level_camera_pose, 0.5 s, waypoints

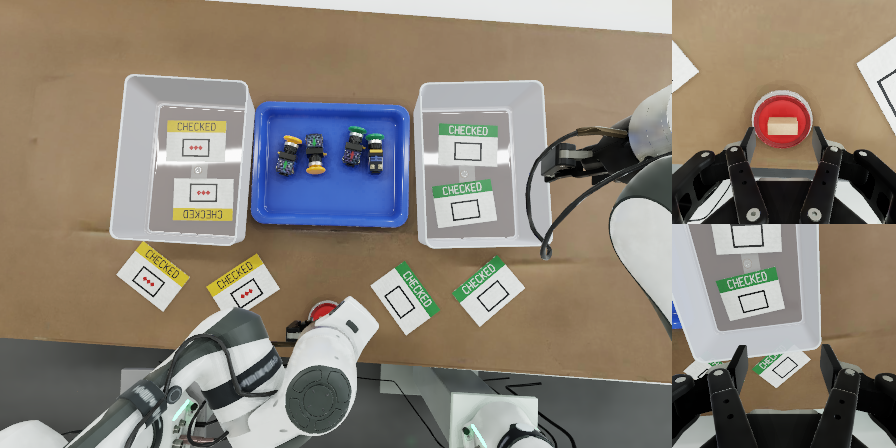R 335 516 101, 6 100 -3, 99 -6 -8, 62. L -16 740 -149, 0 100 3, 100 0 -1, 62. Camera 805, 0 100 6, 100 0 0
R584629275506600497599494492062 L496685213500600503600500499062

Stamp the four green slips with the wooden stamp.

R548651253501600499600499495062 L453669218500600500600500498062
